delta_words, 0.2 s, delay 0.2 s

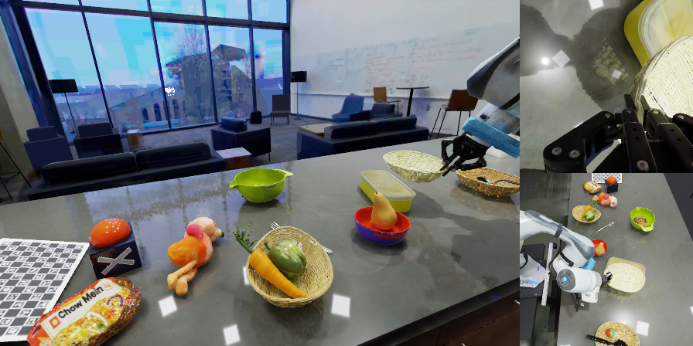R 560 293 734, -35 88 31, -69 -47 55, 9. Camera 421, -2 35 94, 100 5 0

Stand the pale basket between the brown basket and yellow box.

R right 98 away 26 tipnear 1 ccw 7 tipright 1 close 9
